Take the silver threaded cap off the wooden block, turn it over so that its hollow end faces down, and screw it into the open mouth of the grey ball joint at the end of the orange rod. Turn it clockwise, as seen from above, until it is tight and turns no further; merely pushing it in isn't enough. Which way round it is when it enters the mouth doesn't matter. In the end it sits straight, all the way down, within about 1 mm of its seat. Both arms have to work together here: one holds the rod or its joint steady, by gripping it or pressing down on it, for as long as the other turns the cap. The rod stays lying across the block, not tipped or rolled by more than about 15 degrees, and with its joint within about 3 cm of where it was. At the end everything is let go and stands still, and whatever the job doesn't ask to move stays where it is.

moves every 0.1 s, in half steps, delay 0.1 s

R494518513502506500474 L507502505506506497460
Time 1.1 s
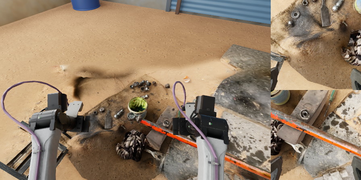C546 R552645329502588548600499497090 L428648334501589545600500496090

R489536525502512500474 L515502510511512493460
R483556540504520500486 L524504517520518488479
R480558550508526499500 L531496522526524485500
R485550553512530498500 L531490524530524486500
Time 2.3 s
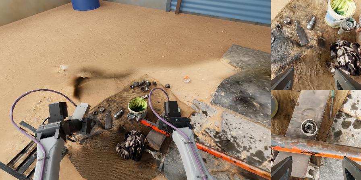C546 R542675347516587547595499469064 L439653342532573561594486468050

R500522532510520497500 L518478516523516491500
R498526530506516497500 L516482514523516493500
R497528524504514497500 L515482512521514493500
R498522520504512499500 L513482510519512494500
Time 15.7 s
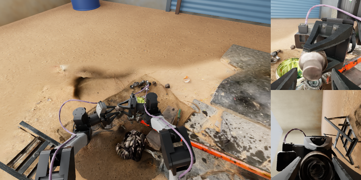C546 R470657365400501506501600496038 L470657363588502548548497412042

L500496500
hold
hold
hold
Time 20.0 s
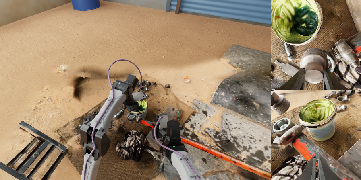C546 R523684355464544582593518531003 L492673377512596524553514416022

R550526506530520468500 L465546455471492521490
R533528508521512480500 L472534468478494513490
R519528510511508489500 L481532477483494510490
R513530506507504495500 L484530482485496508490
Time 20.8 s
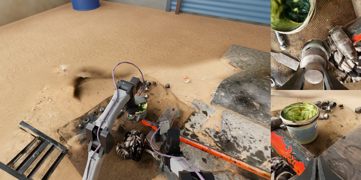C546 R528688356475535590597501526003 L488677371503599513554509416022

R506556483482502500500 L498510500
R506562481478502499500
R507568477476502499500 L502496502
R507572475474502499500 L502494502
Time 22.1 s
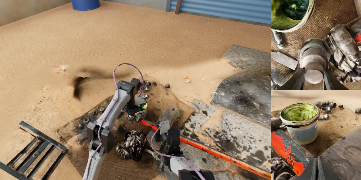C546 R528688357475534591597501526003 L488678371503599512554508417022

R505572472470504498500
R505572472470504498500
R505572472470504498500 L496500501500486498490
R505572472470504498500 L492500503499472496490
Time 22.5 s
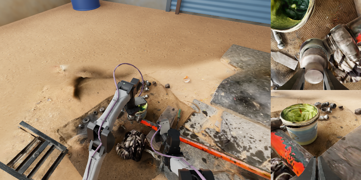C546 R528688357475534591597501526003 L488678371503599512555508417022

R505572472470504498500 L492504501497462496490
R505572472470504498500 L492508501497456496490
R505572472470504498500 L496510500495454495490
R505572472470504498500 L498516498495452495490
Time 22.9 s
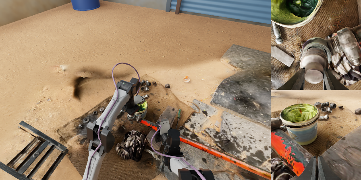C546 R528688357475534591597501526003 L487678371503599512570507429022

R505572472470504498500 L497518494492452497490
R505572472470504498500 L495520491490452497490
R505572472470504498500 L493524489488452499490
R505572472470504498500 L495528491488450499490
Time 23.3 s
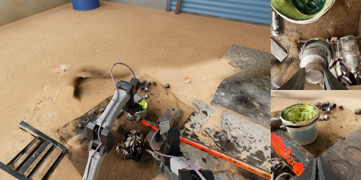C546 R528688357475534591597501526003 L487679371502599511584504446022

R505572472470504498500 L495530493488450499490
R505572472470504498500 L495530493490450499490
R505572472470504498500 L495534495488450500490
R505570472470504498500 L494538497488450500490
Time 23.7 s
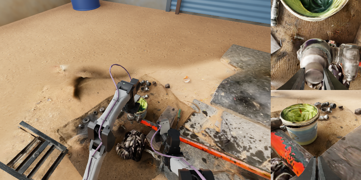C546 R528688357475534591597501526003 L487680371503600510594501467022

R505570472470504498500 L494536497490464503490
R505572472470504498500 L494530499492464503490
R505572472470502498500 L496534503494464501490
R505572472470502498500 L496534503494468503490
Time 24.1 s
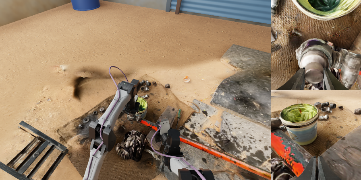C546 R528688357475534591597501526003 L487682371502600507599499484022

R503570472470502500500 L494528503494478503490
R503572472470502500500 L494526501494486503490
R503572472470502500500 L494526501496492503490
R503572472470502500500 L494526499496494503490
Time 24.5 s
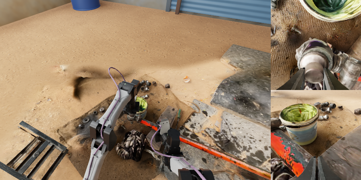C546 R528688357475534591597501526003 L487683371502600506600499492022

R503570472470502500500 L494526499495496505490
R503572472470502500500 L494526501493498505490
R503572472470502500500 L494526501493498505490
R503570472470502500500 L494524501495498505490
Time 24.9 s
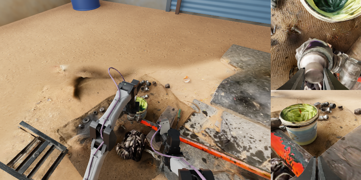C546 R528688357475534591597501526003 L487683371501600506600499493022

R503570472470502500500 L494524499496498503490
R503572472470502500500 L494524499494454501507
R503570472470502500500 L494524499494408497500
R503570472470502500500 L494524499495372493500
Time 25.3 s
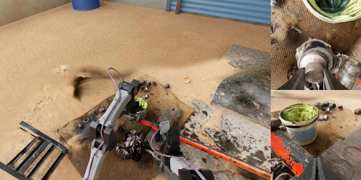C546 R528688357475534591597501526003 L487683371502600506600498509022

R503570472470502500500 L494524499495352493500
R503570472470502500500 L494526499493342491500
R503572472470502500500 L492528499493336491500
R503570472470502500500 L492530499491332491500
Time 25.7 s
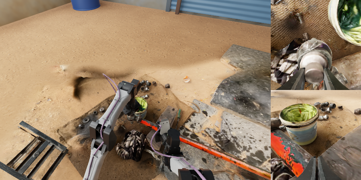C546 R528688357475534591597501526003 L488682370502600508570493571023

R503570472470502500500 L492532499491332491500
R503570472470502500500 L492524499493376495500
R503570472470502500500 L492520499494422499500
R503570472470502500500 L492522499494458501500
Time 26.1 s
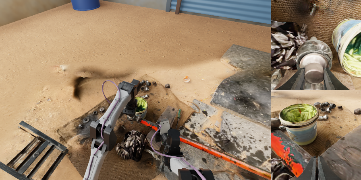C546 R528688357476534591597501526003 L489683371502600508513492599023

R503570472470502500500 L492522499494478503500
R503570472470502500500 L492522499494488503500
R503570472470502500500 L492522499496494503500
R503570472470502500500 L492522499495498505500
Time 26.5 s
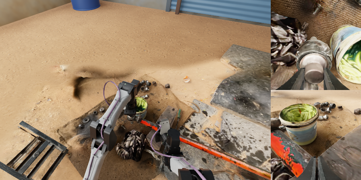C546 R528688357476534591597501526003 L489683371502600508504492600023

R503570472470502500500 L492522499495500505500
R503570472470502500500 L492522499493500505500
R503570472470502500500 L492522499495546507490
R503570472470502500500 L492522499495592511490
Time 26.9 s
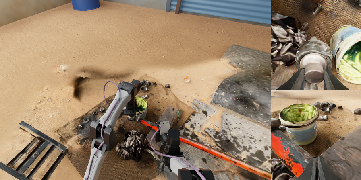C546 R528688357476534591597501526003 L489683371502600507506493600023

R503570472470502500500 L492522499496632516490
R503570472470502500500 L492522499496652518490
R503572472470502500500 L492520499498664518490
R503572472470502500500 L490516499498668518490
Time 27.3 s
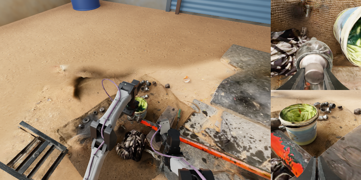C546 R528688357476534591597501525003 L488684371502600506564494577023

R503570472470502500500 L490512501500670516490
R502570472470502500500 L490512499500672518490
R502570472470502500500 L490514499500674518490
R502570472470502500500 L490514499500676518490
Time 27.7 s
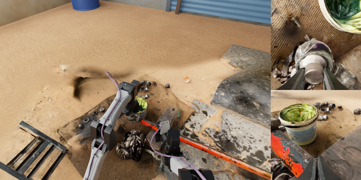C546 R528688357476534591597501525003 L488684371502600505599497510023

R502570472470502500500 L490512501500676518490
R502570472470502500500 L490512501500676518490
R502570472470502500500 L492512501500676518490
R502570472470502500500 L492512499500678518490
